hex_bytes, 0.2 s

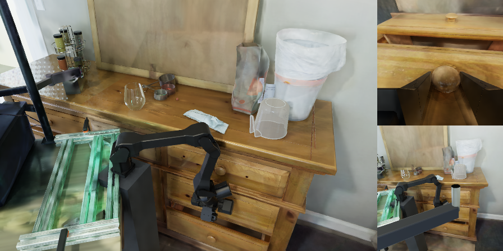R 126 980 783, 31 86 40, -91 13 40, 42. Camera 591, 0 56 83, 100 0 0

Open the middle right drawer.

9967FB7217F684E7FAFFF
